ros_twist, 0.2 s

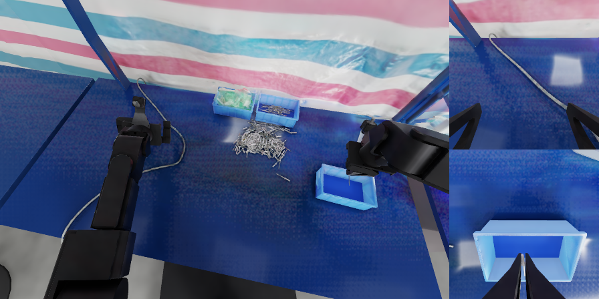R 442 -328 82, 1 0 -100, -27 -96 0, 4. L 616 252 77, 85 5 -52, -1 -99 -13, 99. Base. Camera 221 23 584, 50 -1 -86, -1 -100 1

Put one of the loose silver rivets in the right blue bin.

right_twist: {linear: {x: -0.053, y: -0.043, z: -0.042}, angular: {x: 0.04, y: -0.01, z: 0.04}}
right_gripper: {position: 0.000}
left_twist: {linear: {x: 0.000, y: 0.000, z: 0.000}, angular: {x: 0.00, y: 0.00, z: 0.00}}
left_gripper: {position: 0.099}
cmd_vel: {linear: {x: 0.000, y: 0.000}, angular: {z: 0.00}}
